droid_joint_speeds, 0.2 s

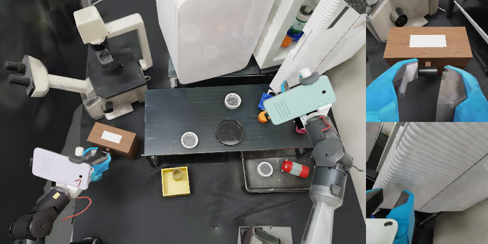R joints -24 71 -65 41 29 54, 437 -400 288, 92 -14 -38, 11 -81 57, 35. L joints 5 47 -44 -21 47 170, 293 229 124, 73 -27 -63, -35 -94 -1, 34. Camera 57 -44 910, 40 -2 -92, -5 -100 0

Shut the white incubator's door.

[0.13, 0.15, -0.05, 0.22, -0.14, -0.11, 0.72, 0.00, 0.00, 0.00, 0.00, 0.00, 0.00, 0.72]
